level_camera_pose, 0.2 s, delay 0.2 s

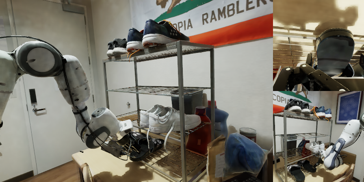R -45 435 832, 40 80 45, -75 1 66, 85. Camera 524, -1 12 99, 100 7 0
R489609458540580545425501566085

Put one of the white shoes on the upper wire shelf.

R484592444536588531436499576044
